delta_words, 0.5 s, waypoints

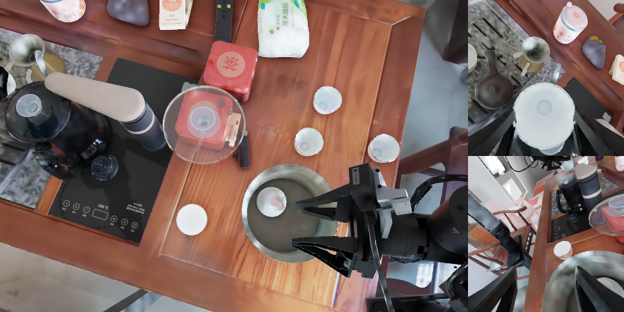R 99 436 11, -97 22 11, 21 49 85, 56. L -376 438 222, -9 72 69, 86 -29 42, 55. Camera 630, 1 97 24, 100 -1 0

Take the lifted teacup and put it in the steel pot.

R right 1 up 32 near 13 tipaway 11 ccw 9 tipleft 10 close 1 L right 57 up 32 near 34 tipaway 9 ccw 6 tipright 7 close 6
